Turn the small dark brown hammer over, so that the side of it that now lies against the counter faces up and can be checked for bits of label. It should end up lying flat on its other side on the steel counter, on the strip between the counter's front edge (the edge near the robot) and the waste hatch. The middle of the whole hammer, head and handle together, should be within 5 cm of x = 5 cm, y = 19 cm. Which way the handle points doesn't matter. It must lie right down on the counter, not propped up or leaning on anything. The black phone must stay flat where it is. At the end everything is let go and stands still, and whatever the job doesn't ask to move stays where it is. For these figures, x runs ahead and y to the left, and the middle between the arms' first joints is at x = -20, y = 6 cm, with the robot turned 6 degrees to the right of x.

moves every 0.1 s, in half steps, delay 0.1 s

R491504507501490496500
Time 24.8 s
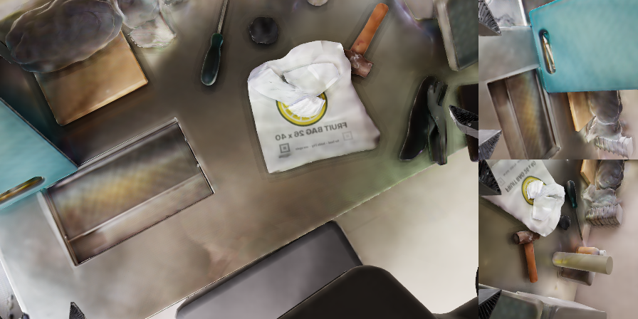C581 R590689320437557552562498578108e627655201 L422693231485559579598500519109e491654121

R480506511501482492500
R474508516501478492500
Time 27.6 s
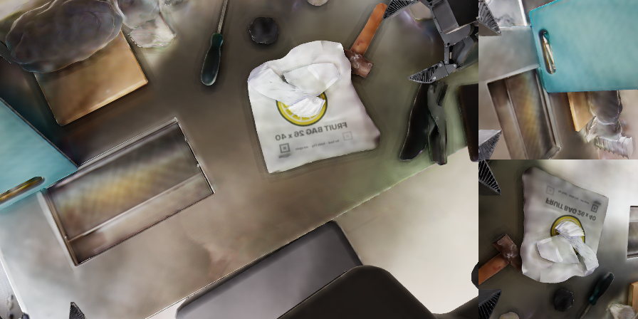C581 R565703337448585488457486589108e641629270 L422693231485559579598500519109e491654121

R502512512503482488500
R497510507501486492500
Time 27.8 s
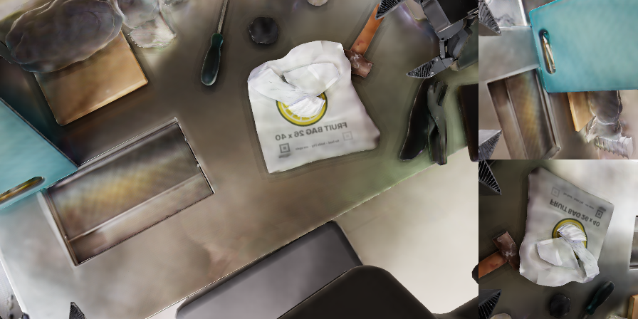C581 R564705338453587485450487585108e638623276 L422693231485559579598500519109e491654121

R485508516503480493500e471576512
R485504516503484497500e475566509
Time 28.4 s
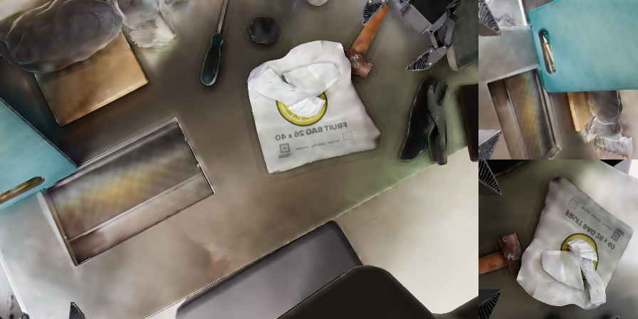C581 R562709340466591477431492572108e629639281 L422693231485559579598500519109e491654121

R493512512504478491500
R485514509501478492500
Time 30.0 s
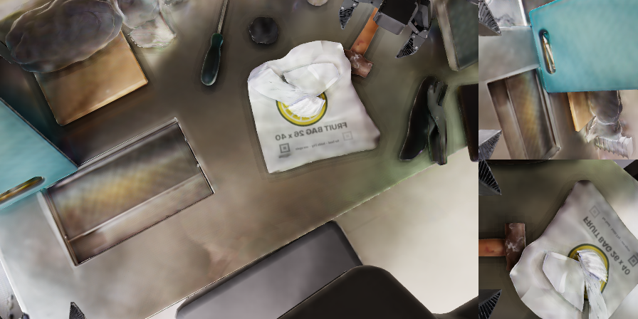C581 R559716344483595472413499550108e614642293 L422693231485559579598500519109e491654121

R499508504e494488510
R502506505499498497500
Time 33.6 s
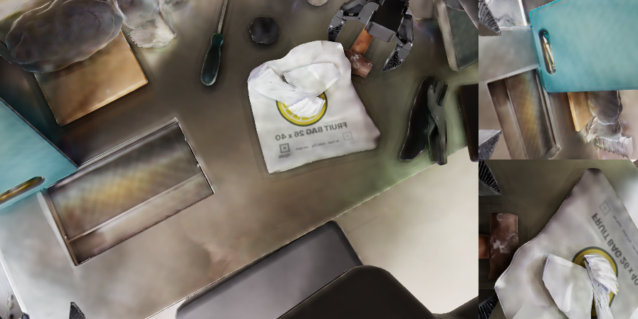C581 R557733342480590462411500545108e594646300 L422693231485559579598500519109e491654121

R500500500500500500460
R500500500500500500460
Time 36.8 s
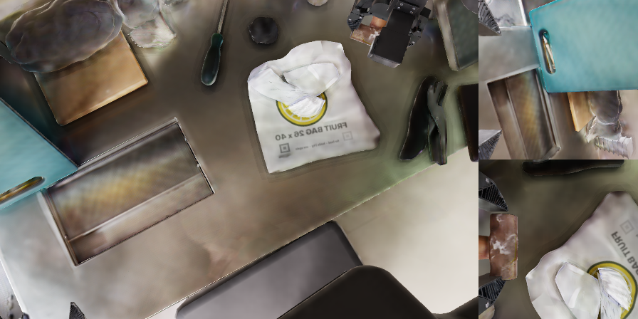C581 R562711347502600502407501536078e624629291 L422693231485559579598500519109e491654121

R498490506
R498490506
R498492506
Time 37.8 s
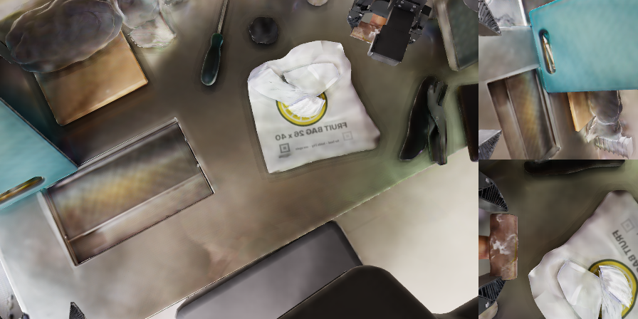C581 R562709348501600502407500537078e624629291 L422693231485559579598500519109e491654121

R424514452484500519490e486524503
R390518426475500529490e480538503
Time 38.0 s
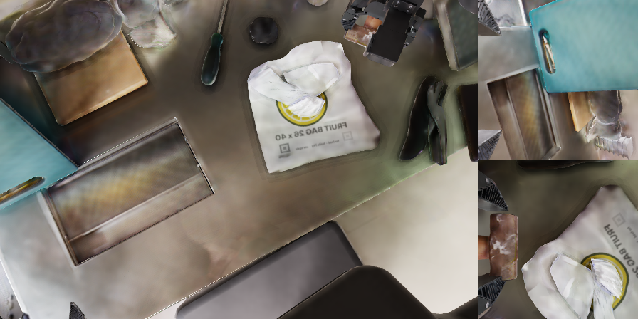C581 R557710345497600498407497537078e623630291 L422693231485559579598500519109e491654121

R364514400467502539490e477548499
R348502380459504544490e474558496
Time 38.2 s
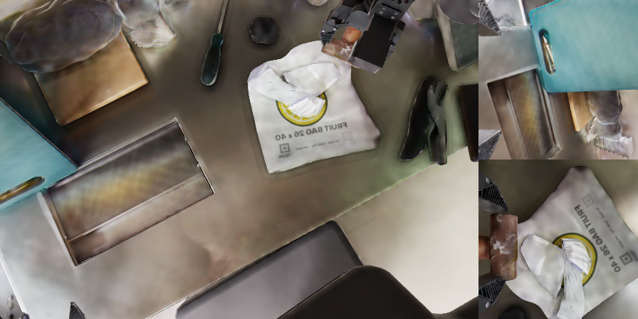C581 R544711337484598489408490539078e621634291 L422693231485559579598500519109e491654121

R340486367451506547490e470568490
R337466359445510551490e469574481
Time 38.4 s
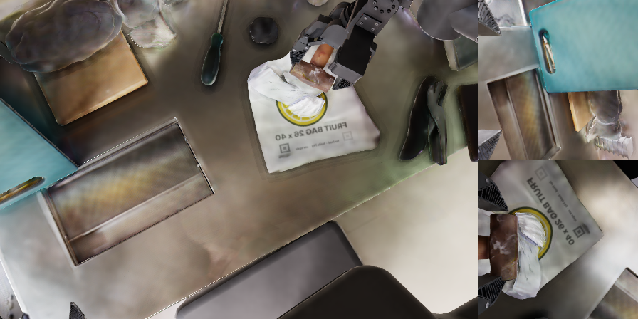C581 R528710325468591474412482543078e618640291 L422693231485559579598500519109e491654121

R346444358439514551490e468578472
R360422366432516550490e468582461
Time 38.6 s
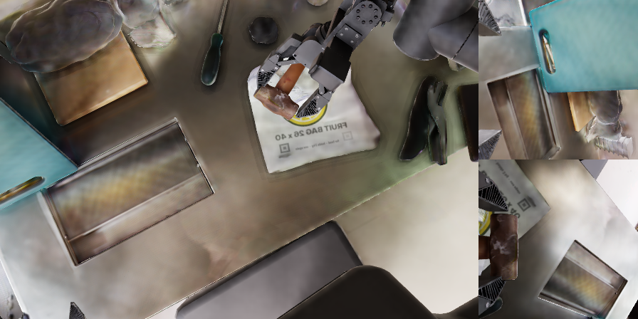C581 R512705310451576458418476552078e615647288 L422693231485559579598500519109e491654121

R377402382430516551490e470582451
R398392405427518548490e471578443
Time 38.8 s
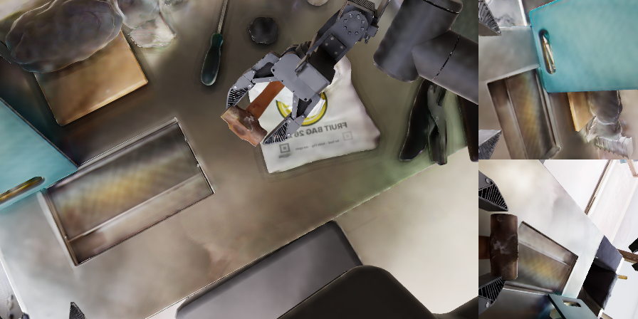C581 R498696298435553445427476563078e612656284 L422693231485559579598500519109e491654121

R421386429426520544490e474574436
R444386456428520540490e477568428
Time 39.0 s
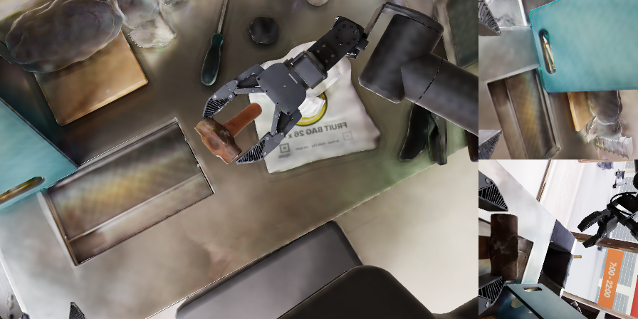C581 R486681288422519440437485577078e608665277 L422693231485559579598500519109e491654121

R466394478429520536490e480560425
R482408497433518533490e482550426
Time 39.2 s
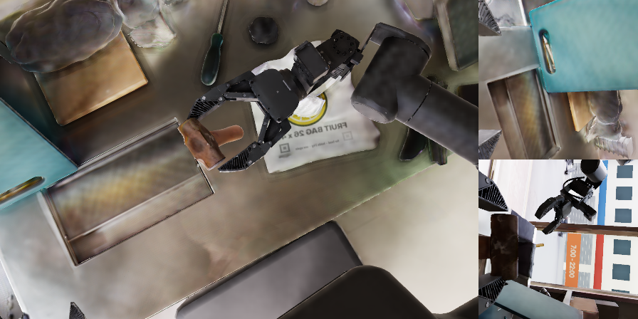C581 R483672286418499443443495582078e607670272 L422693231485559579598500519109e491654121

R497422507441516530490e485542429
R505438515449514525490e487534436
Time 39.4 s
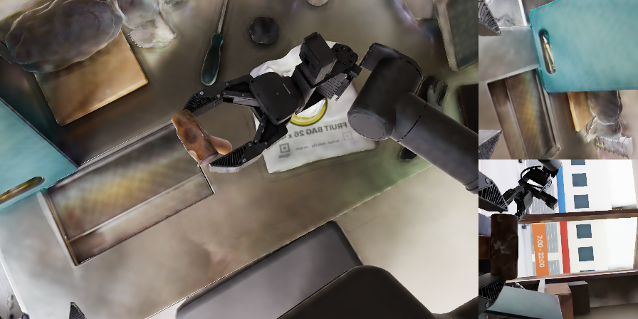C581 R481662288416473454449512585078e605675263 L422693231485559579598500519109e491654121

R510454517459510520490e489524446
R511468515471508514490e490518459
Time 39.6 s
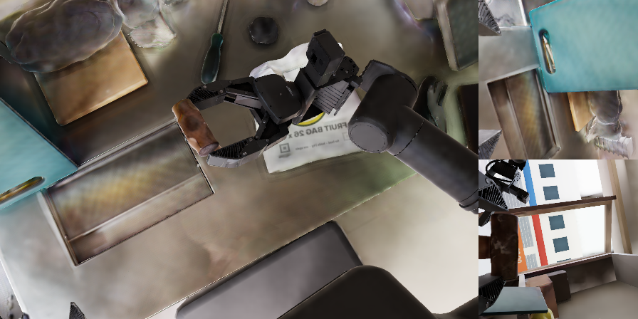C581 R482658289416463460451519585078e604677259 L422693231485559579598500519109e491654121

R508480507483506510490e495510474
R503488499493502506490e496504488
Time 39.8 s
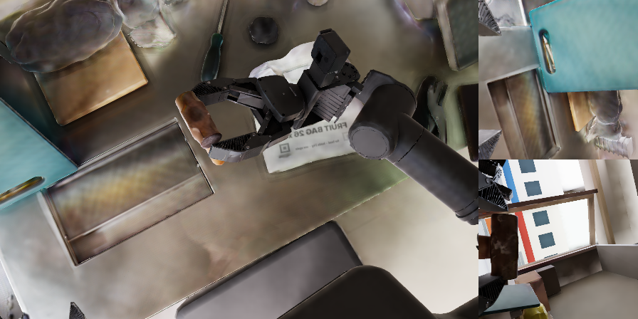C581 R483655291417456467453526584078e603679255 L422693231485559579598500519109e491654121

R500494496
R500494496
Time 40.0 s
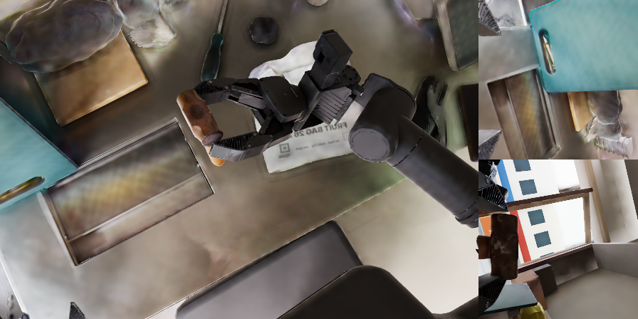C581 R483655291417456467453526584078e603679255 L422693231485559579598500519109e491654121

R500494496
R500494496
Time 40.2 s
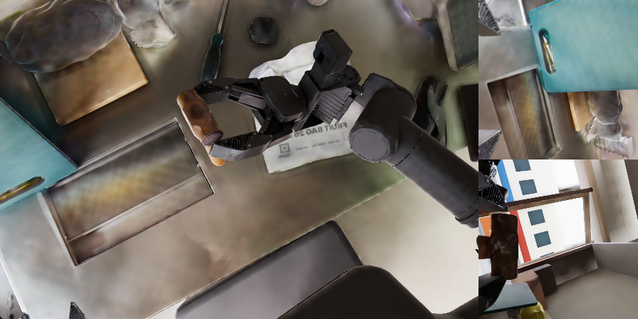C581 R483655291417455467453526584078e603679255 L422693231485559579598500519109e491654121

R500496496
R499498497
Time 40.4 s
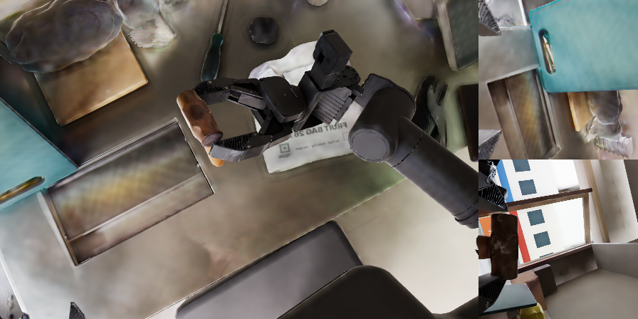C581 R483655291417455467453526584078e603679254 L422693231485559579598500519109e491654121

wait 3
L505500509503502497500e497504503
L518498535512508492500e492516510
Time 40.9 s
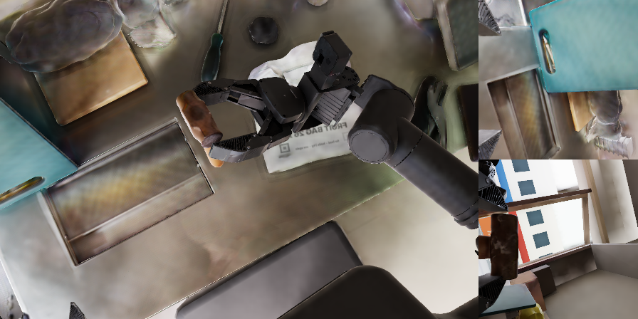C581 R483655291417455467452526584078e603679254 L423693231485559579598500519109e490654121

L539494570524516484500e481534520
L559486599536522476500e472548532
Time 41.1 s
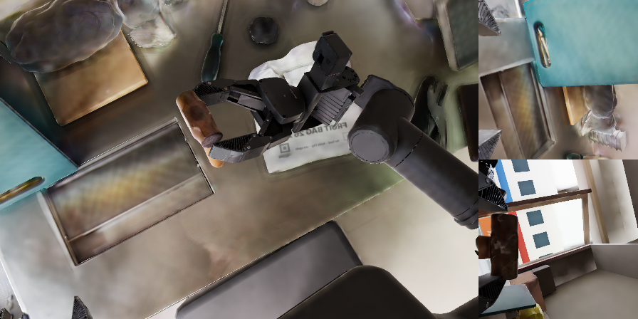C581 R483655291417455467452526584078e603679254 L425692236491555583599495514109e489656122

L575474619544530470500e463558543
L590460629550536466500e453564557
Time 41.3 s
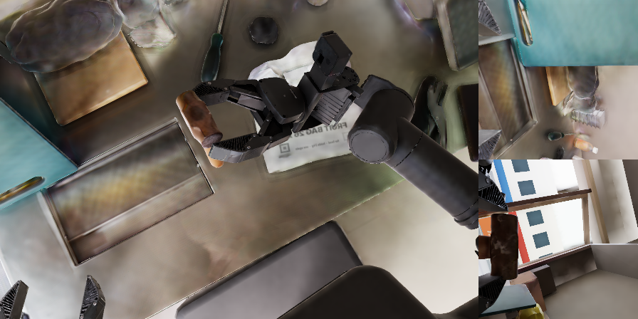C581 R483655291417455467452526584078e603679254 L432690247503543590599484504109e486661126

L601446629553540465500e447566567
L609436621555544466500e442564576
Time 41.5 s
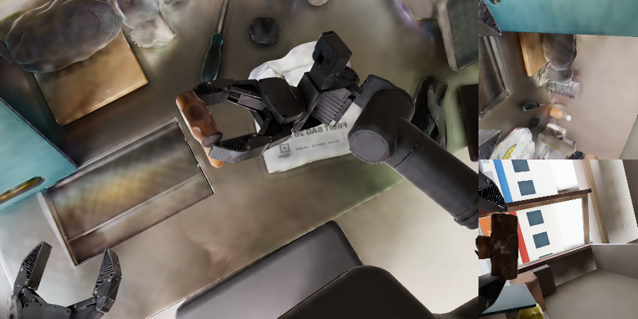C581 R483655291417455467452526584078e603679254 L443685261521523595595473486109e481668132

L610430607552546467500e437558582
L607432588547544469500e435548586
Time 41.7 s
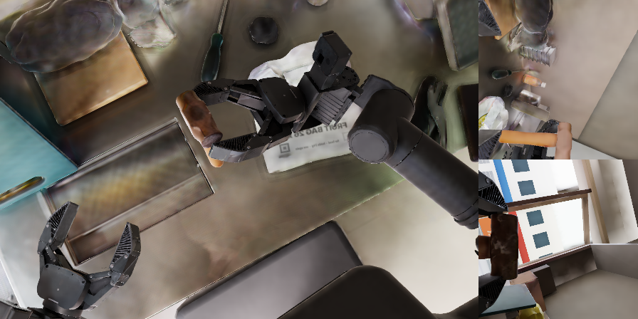C581 R483655291417455467452526584078e603679254 L454678272538500593587466465109e475674140

L599436570543542474500e435538586
L589450553537542478500e435530586
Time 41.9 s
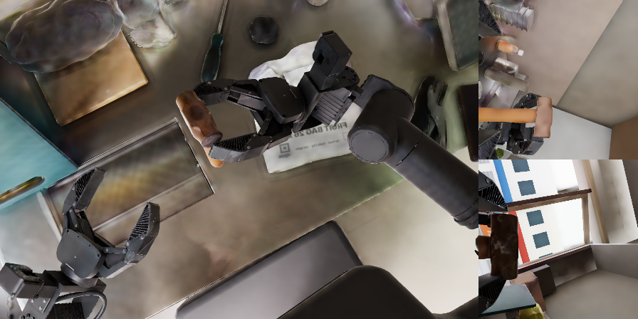C581 R483655291417455467452526584078e603679254 L465670281551480584576465446109e469679148

L576464541531538482500e439520583
L561478531525532486500e444512575
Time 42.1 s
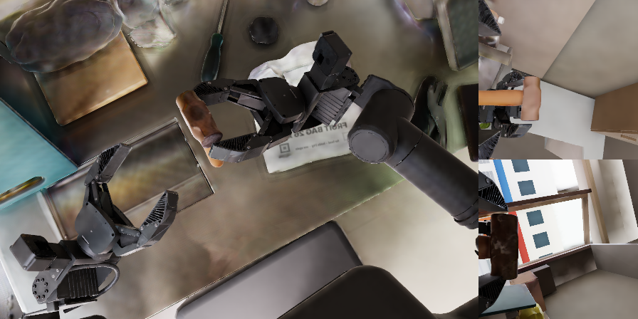C581 R483655291417455467452526584078e603679254 L474665285560465572565468431109e462681156

L549490522519526490500e453504563
L535498516513520494500e460500551
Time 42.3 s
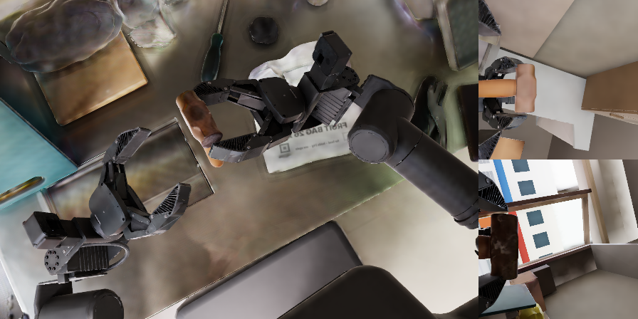C581 R483655291417455467452526584078e603679254 L480662288565456562555471422109e457682163

L523502512507514499500e472498536
L512502507504508500500e483498521
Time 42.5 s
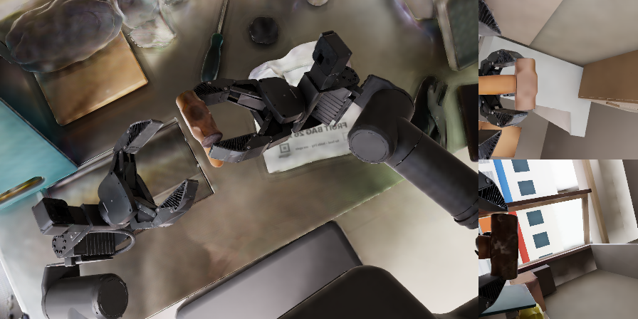C581 R483655291417455467452526584078e603679254 L483662289568453556550474417109e454682168

L504502501e492500510
hold
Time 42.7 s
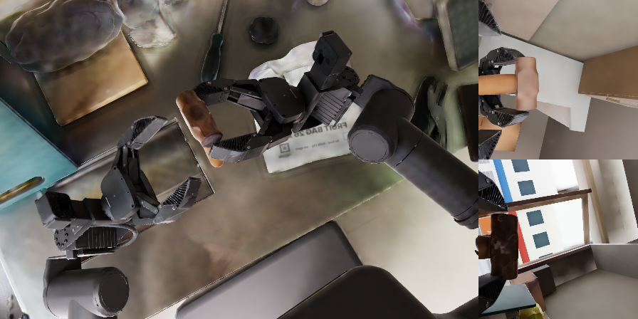C581 R483655291417455467452526584078e603679254 L484662290569452554548475416109e452682170

hold
hold
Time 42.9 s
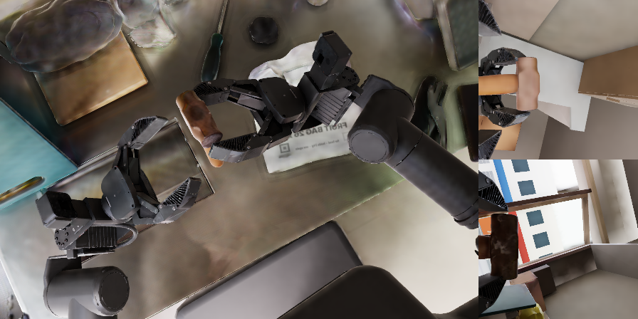C581 R483655291417455467452526584078e603679254 L484663290569452553547475416109e452682170

hold
L511500504498500499460
L519500507498500499460
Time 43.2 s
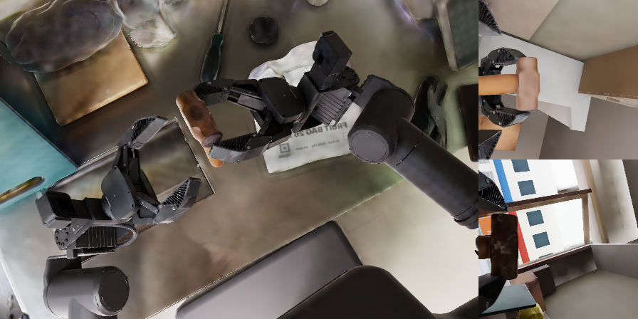C581 R483655291417455467452526584078e603679254 L484663290569452554548475416106e452682170

L520498508498500499460
L513498505500500500461
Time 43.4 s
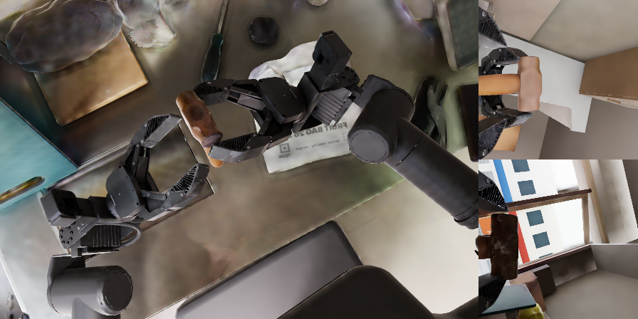C581 R483655291417455467452526584078e603679254 L486663291569452554548474416080e453682170

L511498504500502500477
L511498504500500500487
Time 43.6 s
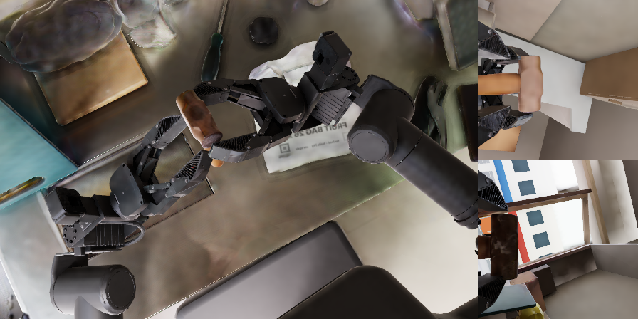C581 R483655291417455467452526584078e603679254 L487663291569452554547474416058e453683171

L510500506500500500495
L511500504
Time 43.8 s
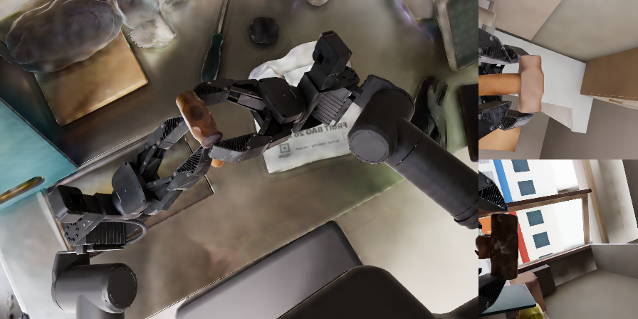C581 R483655291417455467452526584078e603679254 L488663292569452554547474416050e453683171

L510500506
L509500506
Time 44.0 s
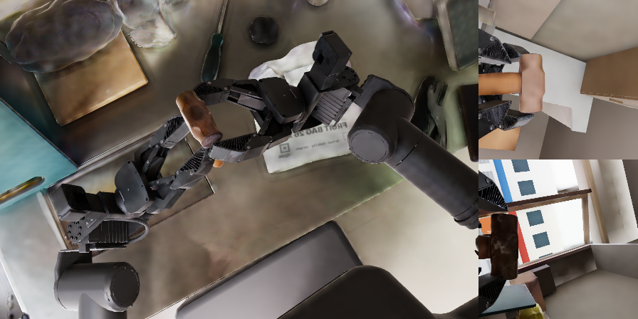C581 R483655291417455467452526584078e603679254 L489663292570452554547474416049e454683172

L503500503
hold
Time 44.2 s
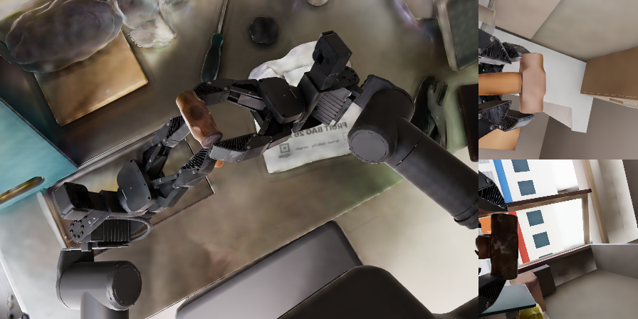C581 R483655291417455467452526584078e603679254 L490663292570452554547474416049e454683172

hold
hold
L500498500500500500460
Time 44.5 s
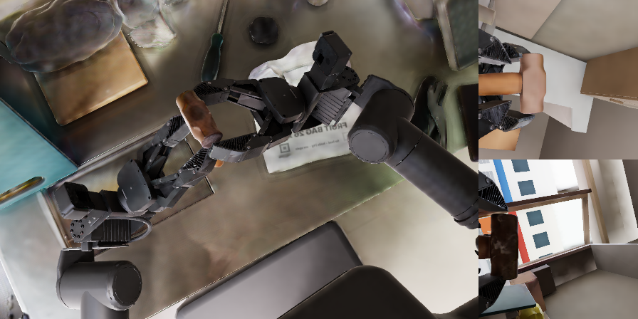C581 R483655291417455467452526584078e603679254 L490663293570452554547474416049e454683172

L500500500500500500460
L500500500500500500461
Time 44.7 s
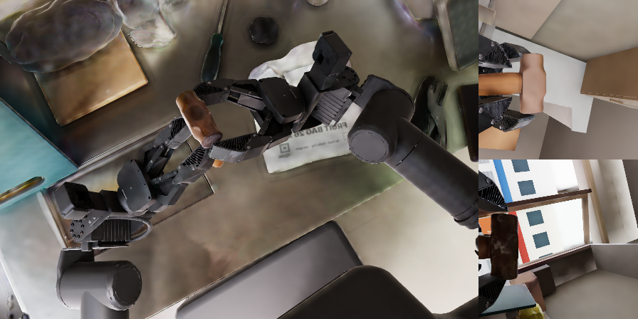C581 R483655291417455467453526584078e603679254 L490663292570452554547474416034e454683172

L499500502500498500473
L499500502500498500473
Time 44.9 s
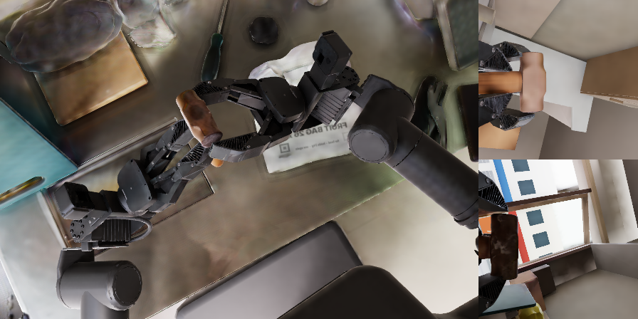C581 R483655291417455467453526584078e603679254 L490663292570452553547474416029e454683172

L499500502500498500473
hold
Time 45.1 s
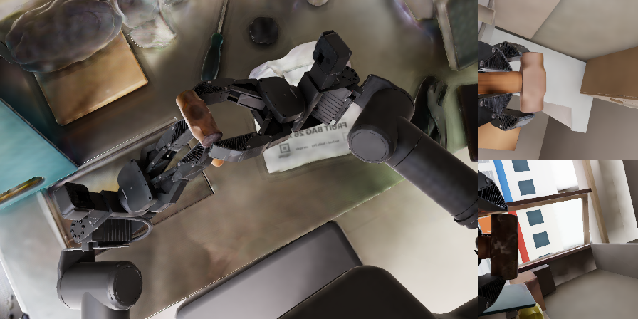C581 R483654291417455467453526584078e603679254 L490663292569452554547474416029e454683172

hold
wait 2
R501500498500500500531
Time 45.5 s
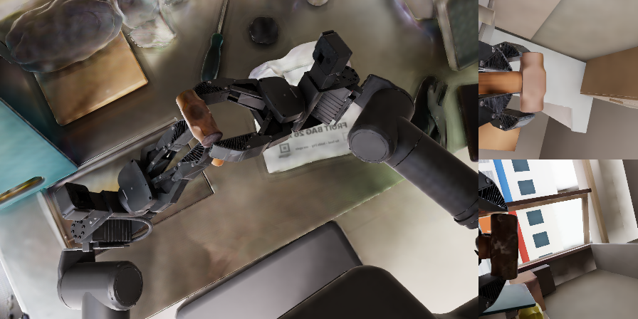C581 R483654291417455467453526584078e603679254 L490663292569452554547474416029e454683172

R501500498500500500531
R500502500500500500527
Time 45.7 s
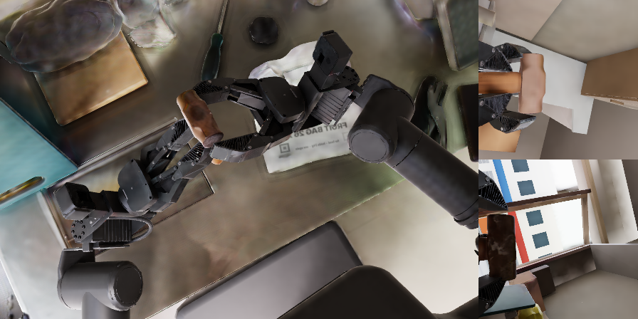C581 R483653290418454467452525584095e603679254 L490664293569453555548473417028e454683172

R499508504499500497513 L502492494
R499508504 L501492496
